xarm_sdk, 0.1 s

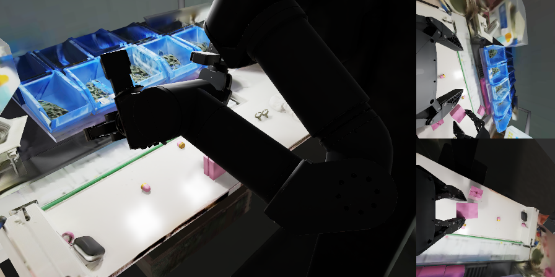R 247 99 96, -14 46 -88, 96 29 0, 50. L 264 333 211, 78 -21 -59, -27 -96 0, 108. Camera -351 632 692, 57 -53 -62, -69 -73 -1
right.set_servo_cartesian([246.7, 98.6, 95.8, -180.0, -28.9, 106.6])
right.set_gripper_position(392)
left.set_servo_cartesian([263.8, 332.9, 210.9, -179.5, -54.0, -16.0])
left.set_gripper_position(850)

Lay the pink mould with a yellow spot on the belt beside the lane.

right.set_servo_cartesian([250.7, 105.7, 92.6, -180.6, -29.8, 106.0])
right.set_gripper_position(295)
